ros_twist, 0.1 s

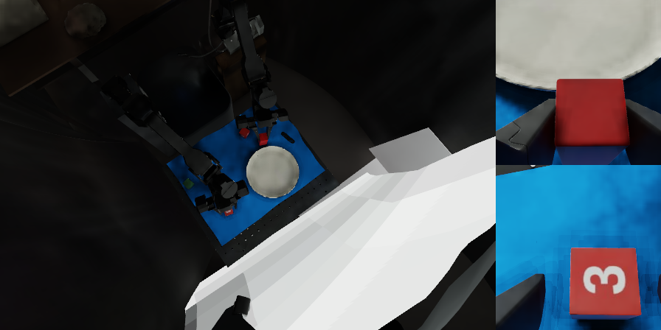R 620 -161 29, 63 -16 -76, -24 -97 1, 53. L 481 100 62, 67 -32 -67, -42 -91 1, 25. Camera 681 -114 1046, -15 10 -98, 58 82 0

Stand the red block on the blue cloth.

right_twist: {linear: {x: 0.005, y: -0.002, z: -0.013}, angular: {x: 0.00, y: 0.00, z: 0.00}}
right_gripper: {position: 0.053}
left_twist: {linear: {x: -0.003, y: 0.003, z: -0.021}, angular: {x: 0.00, y: 0.00, z: 0.00}}
left_gripper: {position: 0.015}
